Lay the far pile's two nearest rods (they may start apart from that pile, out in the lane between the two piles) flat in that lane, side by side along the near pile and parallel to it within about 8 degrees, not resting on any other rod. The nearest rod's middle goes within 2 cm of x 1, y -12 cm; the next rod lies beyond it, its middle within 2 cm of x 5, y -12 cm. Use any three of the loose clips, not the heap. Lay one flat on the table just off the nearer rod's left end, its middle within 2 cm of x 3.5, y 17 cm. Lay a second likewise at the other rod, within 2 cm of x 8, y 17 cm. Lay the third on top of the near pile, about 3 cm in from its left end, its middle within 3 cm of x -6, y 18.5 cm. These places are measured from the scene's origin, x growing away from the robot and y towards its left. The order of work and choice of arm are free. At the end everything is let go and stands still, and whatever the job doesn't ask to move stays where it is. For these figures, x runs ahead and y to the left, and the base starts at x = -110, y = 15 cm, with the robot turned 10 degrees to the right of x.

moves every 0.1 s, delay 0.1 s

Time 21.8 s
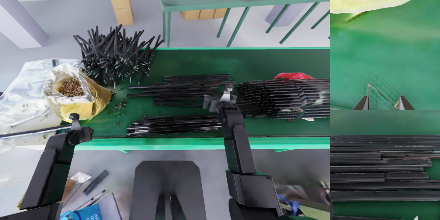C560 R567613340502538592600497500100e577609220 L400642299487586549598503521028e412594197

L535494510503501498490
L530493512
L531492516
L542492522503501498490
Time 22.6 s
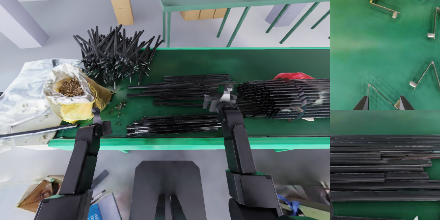C560 R567613340502538592600497500100e577609220 L422641308486586550598504521028e425603205

L526498518501501497490
L520502517
L520502522
L529500531
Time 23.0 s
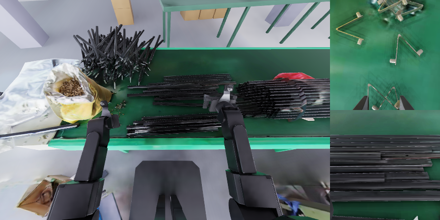C560 R567613340502538592600497500100e577609220 L430640316487585551598503521028e429606214

L522499521
L519502518
L520503521
L530501530
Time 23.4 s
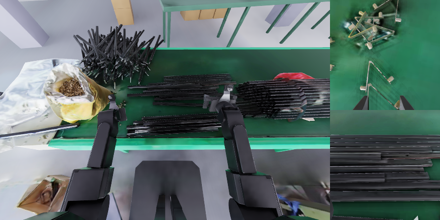C560 R567613340502538592600497500100e577609220 L437640325487585551598503521028e434609223

L522498521
L517503516
L515506515
L520505518
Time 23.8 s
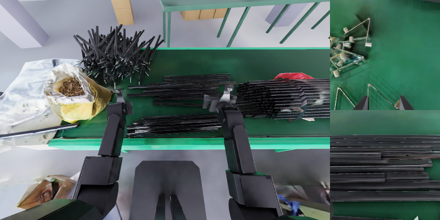C560 R567613340502538592600497500100e577609220 L443641334487585551598502521028e439609232

L519501517
L512502510
L507507504
L506509502
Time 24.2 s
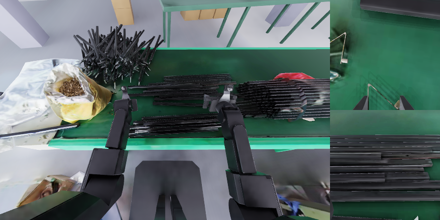C560 R567613340502538592600497500100e577609220 L448642339488585551598502520028e442609238

L506509501
L507507502
L507507503
L507507503
